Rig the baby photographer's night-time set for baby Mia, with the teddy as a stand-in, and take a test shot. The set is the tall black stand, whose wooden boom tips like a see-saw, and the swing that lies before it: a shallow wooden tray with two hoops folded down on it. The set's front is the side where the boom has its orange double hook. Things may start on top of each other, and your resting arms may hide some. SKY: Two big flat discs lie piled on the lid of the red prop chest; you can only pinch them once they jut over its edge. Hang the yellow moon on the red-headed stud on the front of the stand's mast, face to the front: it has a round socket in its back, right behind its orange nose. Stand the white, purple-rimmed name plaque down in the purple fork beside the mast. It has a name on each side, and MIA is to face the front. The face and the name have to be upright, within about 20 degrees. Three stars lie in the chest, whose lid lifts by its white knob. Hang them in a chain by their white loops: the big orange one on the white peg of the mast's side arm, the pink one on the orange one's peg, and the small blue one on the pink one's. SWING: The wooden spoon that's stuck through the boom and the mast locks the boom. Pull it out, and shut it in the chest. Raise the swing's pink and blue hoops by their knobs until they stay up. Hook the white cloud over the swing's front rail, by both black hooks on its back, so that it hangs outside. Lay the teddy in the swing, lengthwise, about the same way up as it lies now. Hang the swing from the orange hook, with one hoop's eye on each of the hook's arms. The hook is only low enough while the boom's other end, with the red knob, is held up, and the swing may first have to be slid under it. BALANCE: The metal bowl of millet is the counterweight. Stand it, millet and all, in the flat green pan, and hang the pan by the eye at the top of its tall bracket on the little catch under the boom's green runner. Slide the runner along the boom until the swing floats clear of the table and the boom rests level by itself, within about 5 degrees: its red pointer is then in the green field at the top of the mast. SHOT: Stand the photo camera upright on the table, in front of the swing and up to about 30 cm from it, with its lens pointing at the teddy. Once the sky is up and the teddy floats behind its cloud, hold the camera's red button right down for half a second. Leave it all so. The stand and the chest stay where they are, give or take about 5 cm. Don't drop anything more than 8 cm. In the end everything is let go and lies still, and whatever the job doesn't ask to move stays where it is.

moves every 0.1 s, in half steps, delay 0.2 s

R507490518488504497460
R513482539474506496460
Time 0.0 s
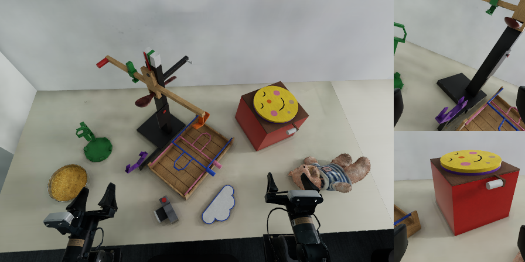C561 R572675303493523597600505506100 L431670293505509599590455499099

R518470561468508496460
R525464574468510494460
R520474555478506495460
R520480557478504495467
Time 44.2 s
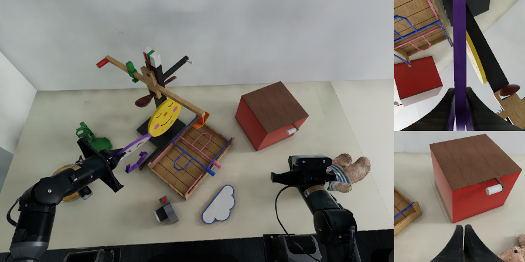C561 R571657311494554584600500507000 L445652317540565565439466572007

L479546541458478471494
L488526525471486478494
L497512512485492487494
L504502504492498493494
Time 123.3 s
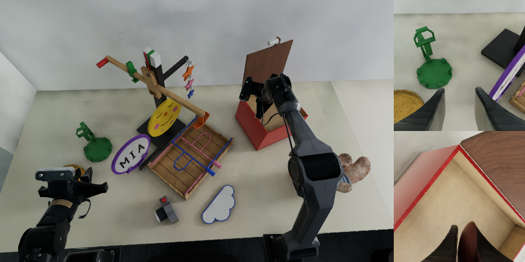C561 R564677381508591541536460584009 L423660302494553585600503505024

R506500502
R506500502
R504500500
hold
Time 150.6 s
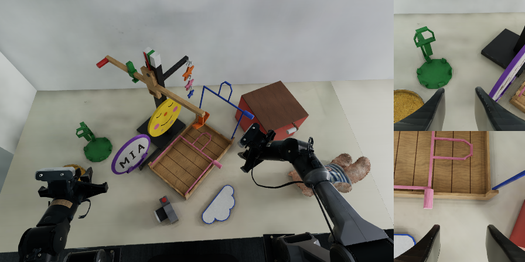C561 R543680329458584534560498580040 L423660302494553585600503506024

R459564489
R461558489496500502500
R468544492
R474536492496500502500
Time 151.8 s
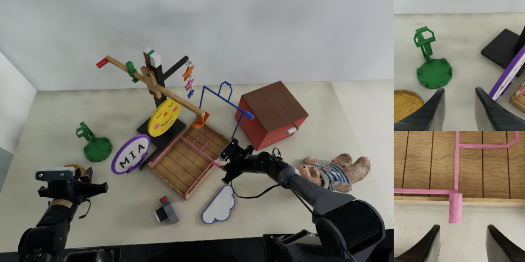C561 R531701326456585529561504580040 L423660302494553585600503506024

R492508495
R494504496
R496502498
R496500498
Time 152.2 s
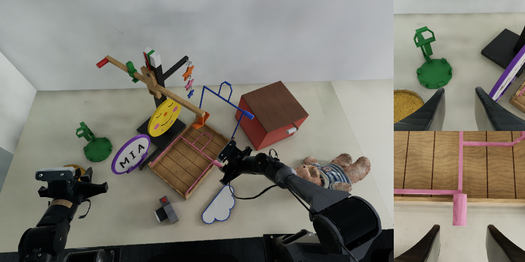C561 R530702325457586528561504579040 L423660302494553585600503506024

hold
hold
hold
hold
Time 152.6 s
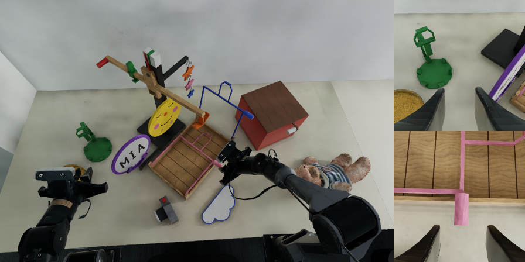C561 R529703325457586528560504580040 L423660302494553585600503506024

hold
R491516507
R485530513
R483534517
R487520515
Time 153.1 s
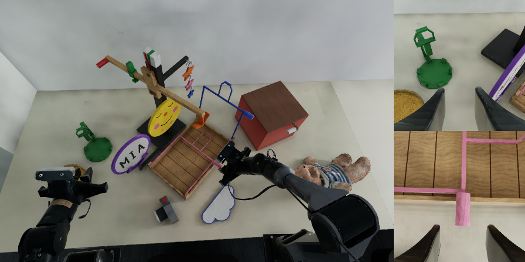C561 R529704325457586527560504580040 L423660302494553585600503506024

R487516513
R487514511
R487514511
R489512511
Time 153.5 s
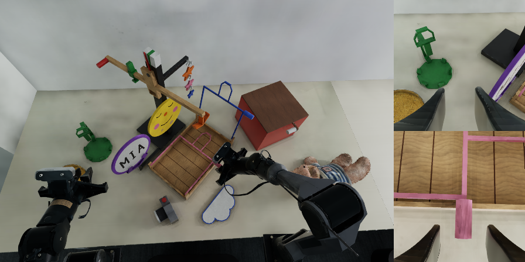C561 R527709327458586527560504580040 L423660302494553585600503506024

R489512511
R489512509
R489512509500500502500
R491508507
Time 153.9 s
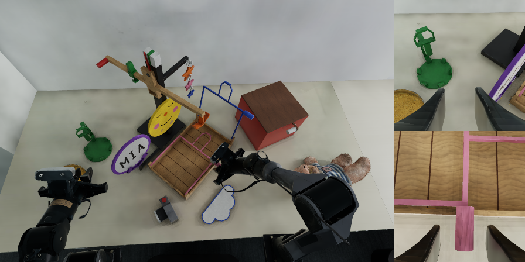C561 R525712328457586527560504580040 L423660302494553585600503506024

R496502506
R498498504
R498496504
R498496504
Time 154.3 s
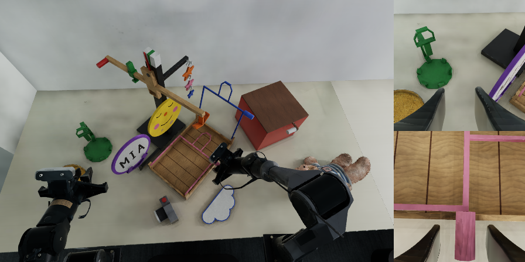C561 R524714328457586527560505580040 L423660302494553585600503506024

R498496504
hold
hold
hold
hold
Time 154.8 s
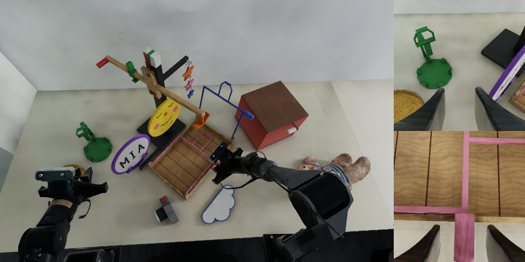C561 R524713329457586527560505580040 L423660302494553585600503506024

R500500500500500502460
R500500500500500500460
R500500498500500500476
R500502498500500500485
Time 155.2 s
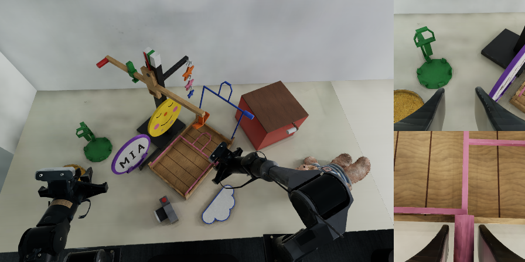C561 R524713329457586528560504580020 L423660302494553585600503506024

R500502500500500500485
R500500498500500500485
R500468496494500506490
R500436494487502511490
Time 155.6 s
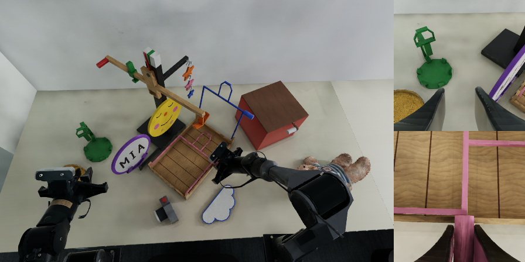C561 R524713329457586528560504580016 L423660302494553585600503506024

R491406483479502517490
R484390473475500520490
R473388460473500520490
R465390450473500520490
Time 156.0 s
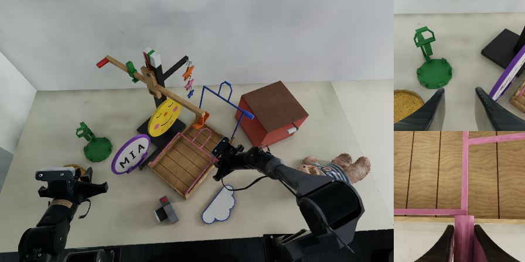C561 R523704328452585522560514579016 L423660302494553585600503506024

R456398439473500520490
R450406433473500520490
R443418422472500522490
R437428416472500522490
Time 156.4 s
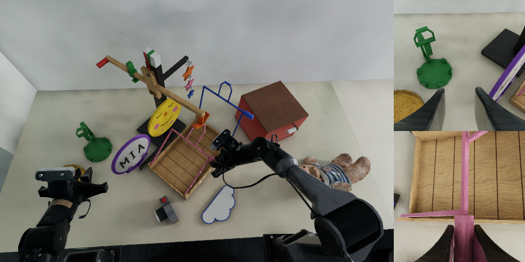C561 R518687322442581510557532576016 L423660302494553585600503506024

R437444416473498520490
R437456418475498520490
R445468426479498517490
R449480430481498515490
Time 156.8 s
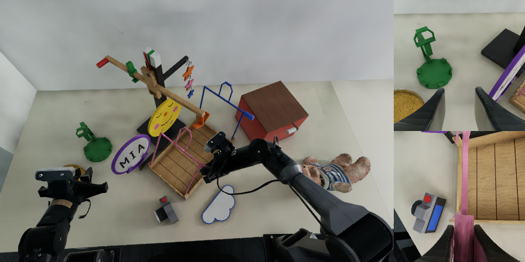C561 R509676311433574501553547570016 L423660302494553585600503506024

R456488437483498513490
R464494443485498511490
R469500452487496509490
R477504458490498505490
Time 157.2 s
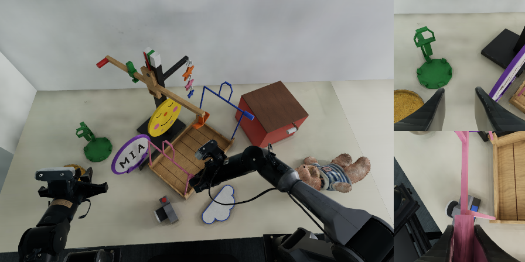C561 R500672301427568493549559565016 L423660302494553585600503506024

R482504465492498505490
R490504475494498502490
R493506478496496502490
R493506478494498502490
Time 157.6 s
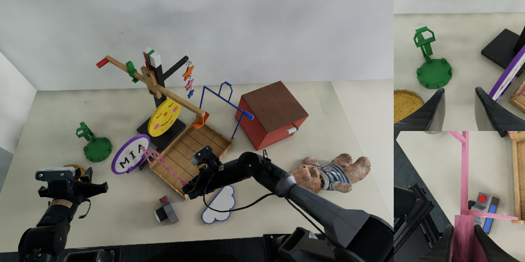C561 R496671296424564490546564562016 L423660302494553585600503506024

R492508475494498502490
R490508475494498502490
R490508475494498504490
R493508480496498502490
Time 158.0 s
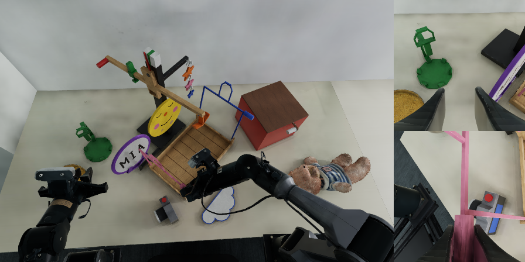C561 R494672294423563489545565561016 L423660302494553585600503506024

R497506486
R501506490
R503506492
R503506492
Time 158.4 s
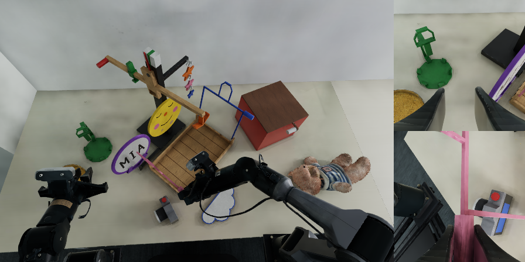C561 R493672292423562488544567560016 L423660302494553585600503506024

R501506492
R503506492
R502504494
R502504496
R502504498
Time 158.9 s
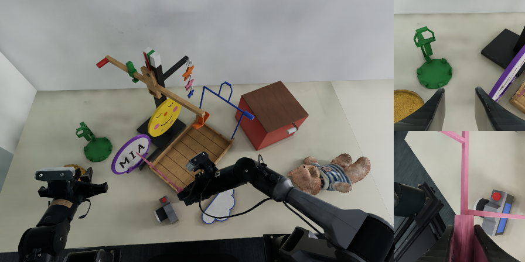C561 R493672292422562487544567560016 L423660302494553585600503506024

R502504498
R502504498
R502504500
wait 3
R502502500498500500521
R502502500498500500521
R522482501498498500515
R540454509
R556450502512488499540
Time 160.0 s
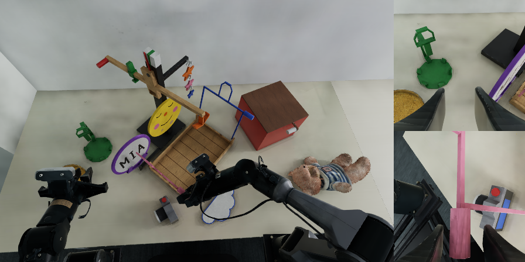C561 R494674291423563486545567559035 L423660302494553585600503506024

R563450492524478496540
R557474482535464492540
R552494475543456489529
R545512479545450487516
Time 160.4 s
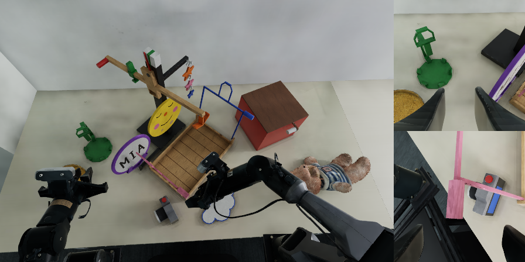C561 R503670289427566483541563566077 L423660302494553585600503506024

R543524481545448485500
R541534483543446483500
R537538482543444481500
R535540488541444481500
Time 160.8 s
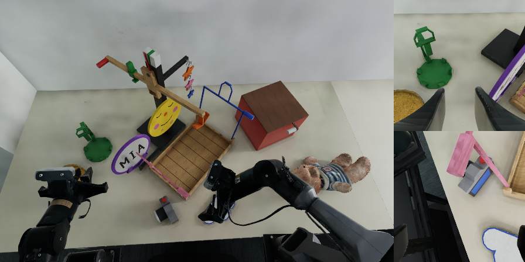C561 R511673286439577481524542588099 L423660302494553585600503506024

R533542492541444483500
R530542498539444485500
R528544504539444485500
R524544508537442482500
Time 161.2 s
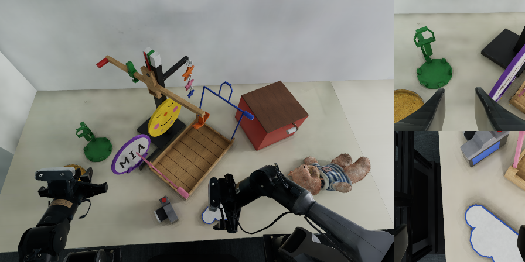C561 R518681282457588479497522598099 L423660302494553585600503506024

R521548511535442482500
R517554515531442480500
R515556519528442478500
R506560526526440476500
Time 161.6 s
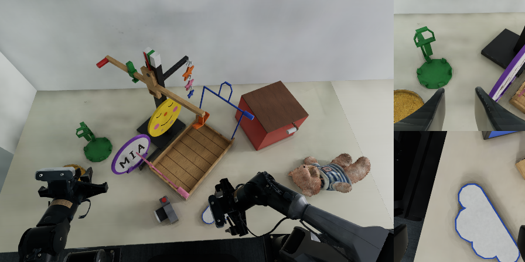C561 R523690282474595484465506593099 L423660302494553585600503506024

R500562532522440473500
R491560538520446475500
R485554539516450477500
R480530533513468489500
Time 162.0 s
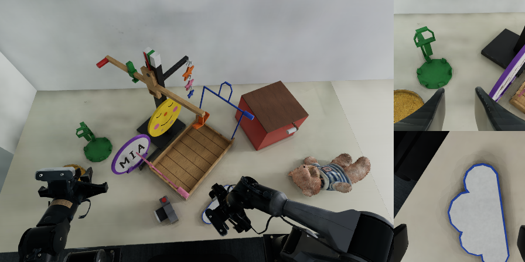C561 R526701284495599489436505577099 L423660302494553585600503506024

R478508523508484499500
R479496515506496504500
R479492513504500504500
R481492511504500504500
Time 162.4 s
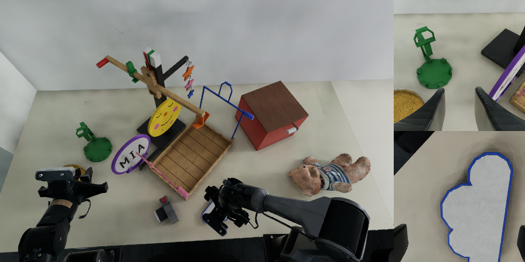C561 R525708287506600493424509564099 L423660302494553585600503506024

R481492511504500506500
R487494507
R492496505
R494496504
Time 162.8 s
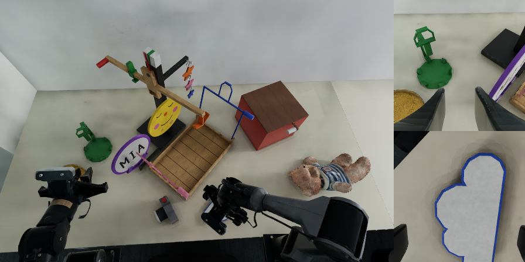C561 R524707288505600494423507564099 L423660302494553585600503506024

R496498502
hold
hold
hold
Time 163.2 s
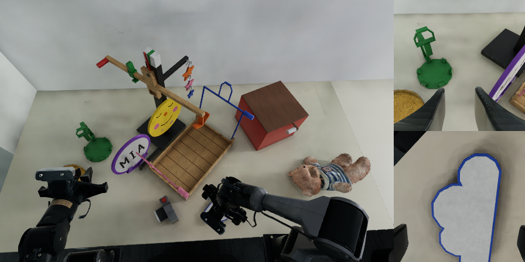C561 R523707288504600495423506564099 L423660302494553585600503506024

R500520500
R500538500
R502552500
R504552496
R506544496
R506530496
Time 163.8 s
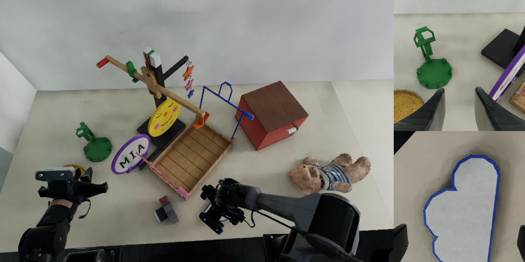C561 R522712289503600496423505564099 L423660302494553585600503506024

R506526496
R506524494
R508524495
R508524495
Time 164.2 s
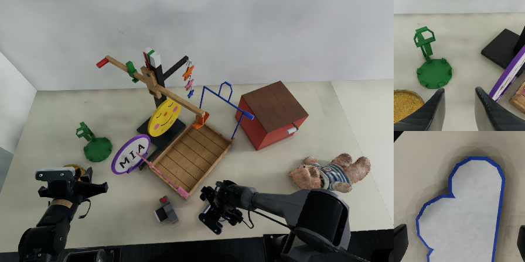C561 R522717289503600496423505564099 L423660302494553585600503506024

R508524495
R508524495
R508518495
R508512495
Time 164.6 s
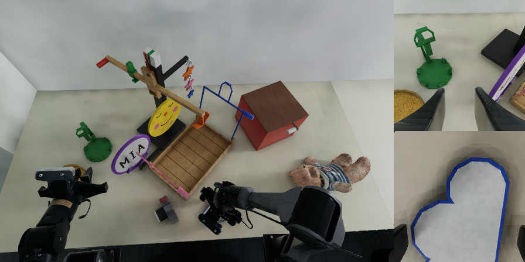C561 R521720289503600496423505564099 L423660302494553585600503506024

R510508495
R511506493
R511506493
R508504495
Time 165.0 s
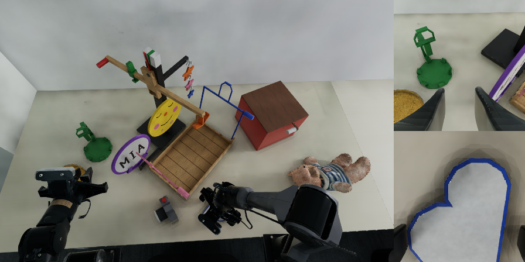C561 R521721289503600496423505564099 L423660302494553585600503506024

R504502496
R502502498500500500467
R502502500500500500467
R500500500500500500482
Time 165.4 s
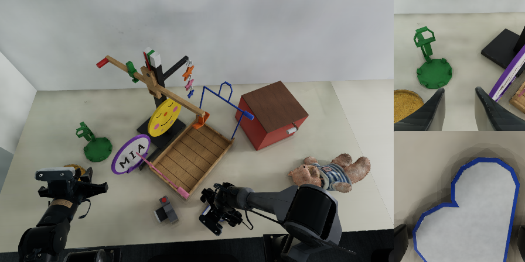C561 R522722289504600495423506564092 L423660302494553585600503506024

R500500500500500500485
R500500500500500500485
R500500500500500500485
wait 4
R500474500
R500448500
R502424504501512508490
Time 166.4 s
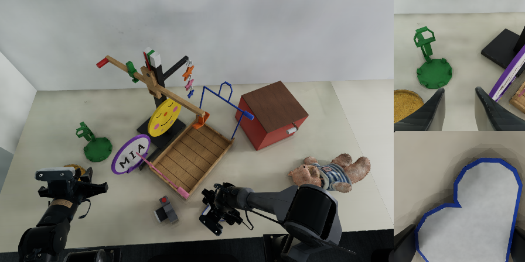C561 R522721289504600495423506564082 L423660302494553585600503506024

R501410510503524518490
R501410514502538530490
R503416518501550538490
R503422518499556542490
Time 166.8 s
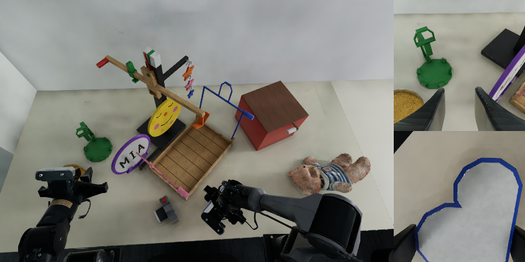C561 R523711289498600497427501568082 L423660302494553585600503506024

R503426518497558542490
R497426522495560542490 L533492492507512492512
R492426524493558544490 L563484482515526485512
R490426525491558544490 L598476470524540476506
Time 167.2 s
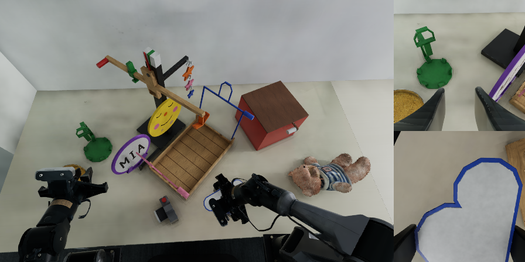C561 R525699293475597501453487587082 L423660302494552585600502505027

R488426527491558544490 L617474466526550470500
R486424529491558545490 L623470460526554468500
R486422531489556547490 L621466458526556466500
R486420535489556547490 L615464454524558464500
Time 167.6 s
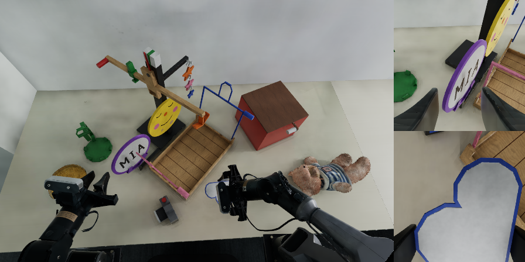C561 R524688296455589509487484598082 L437656297520541589598490483036

R486420537489554549490 L613462453522558463500
R485416539489554551490 L613462453518558463500
R485410545489552551490 L613462453516558463500
R485408549488552553490 L615468466510550469500
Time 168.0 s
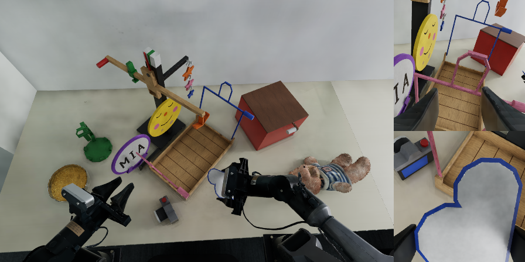C561 R523679301439577519521492598082 L456651290555522580583476449036

R486404553488552555490 L616476478504542474500
R486402557488550555490 L618486500497524484500
R486400559488548557490 L613492514495510490500
R491424542493532540490 L577496517496498498500
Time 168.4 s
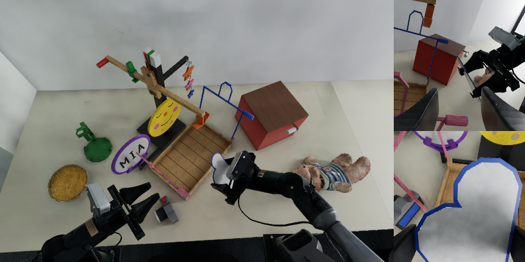C561 R521668307428562531548511587082 L475647284579507561559467426036

R489422545491530542490 L570498537496484504500
R484416553487532545490 L575508555493474508500
R480410563485534551490 L572512563495472508500
R478414567483534551490 L558514564495474508500
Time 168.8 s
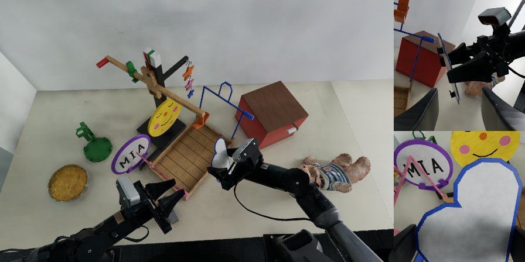C561 R519659313423547542559530575082 L490647288579509561559463428036

R485438547490522533490 L548520561497476510500
R492460526497512518490 L544516559497476508500
R495474510501504508490 L527510542498484504500
R494480504 L513502523500492502500
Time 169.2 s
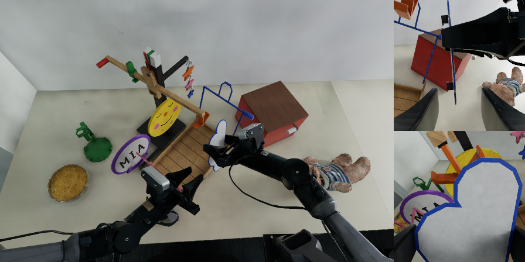C561 R517650322422534552562550560082 L500652298568516571571465439036

R496480504 L503498508
R496480504 L504496504
R496484502 L504496504
R498490502 L502496504
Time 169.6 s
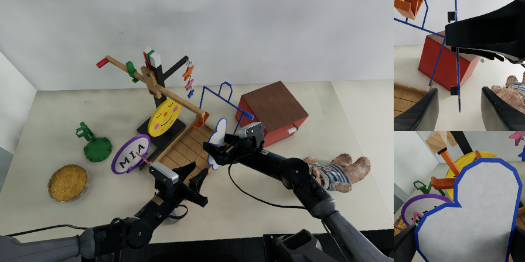C561 R516649323422533553562551559082 L503653301565517574575466443036

R500494500
hold
hold
hold
